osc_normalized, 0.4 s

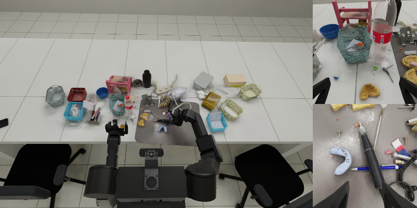R 494 -157 90, 23 49 -84, 91 -40 2, 46. L 444 228 141, 94 -1 -35, -2 -100 -3, 99. Camera -140 4 1212, 57 -3 -82, -2 -100 3

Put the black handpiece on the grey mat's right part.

[0.080, 0.103, -0.074, -0.155, 0.051, 0.309, 0.05, 0.000, 0.000, 0.000, 0.000, 0.000, 0.000, -0.98]
